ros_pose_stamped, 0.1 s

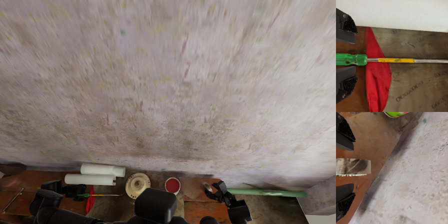R 362 -352 93, 59 43 -68, 58 -81 0, 60. L 294 620 62, 20 -17 -96, -98 -5 -20, 42. Camera -65 -45 1390, 69 2 -73, 4 -100 0
right_pose: {position: {x: 0.3620, y: -0.3523, z: 0.0926}, orientation: {x: -0.873, y: -0.280, z: -0.380, w: 0.123}}
right_gripper: {position: 0.0601}
left_pose: {position: {x: 0.2945, y: 0.6199, z: 0.0621}, orientation: {x: -0.713, y: 0.688, z: -0.132, w: 0.009}}
left_gripper: {position: 0.0419}

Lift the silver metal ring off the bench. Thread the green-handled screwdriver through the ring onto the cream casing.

right_pose: {position: {x: 0.3701, y: -0.3466, z: 0.0847}, orientation: {x: -0.873, y: -0.279, z: -0.381, w: 0.123}}
right_gripper: {position: 0.0602}
left_pose: {position: {x: 0.2899, y: 0.6166, z: 0.0335}, orientation: {x: -0.714, y: 0.689, z: -0.122, w: 0.003}}
left_gripper: {position: 0.0415}
